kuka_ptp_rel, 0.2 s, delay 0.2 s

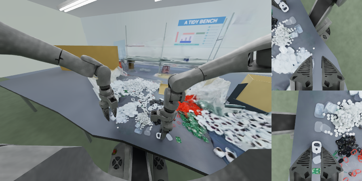R joints 29 -43 -131 -130 90 -61 -2, 83 -156 19, 0 0 -100, 99 -16 0, 39. L joints -48 52 145 -124 -16 9 -61, 155 201 111, 0 0 -100, -68 73 0, 42. Base. Camera -238 28 561, 87 0 -50, 1 -100 1

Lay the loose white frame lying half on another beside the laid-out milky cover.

R: PTP_REL {A1 -0.06, A2 0.13, A3 0.00, A4 0.15, A5 0.00, A6 0.00, A7 -0.02}
R: GRIP(50.8)
L: GRIP(42.6)
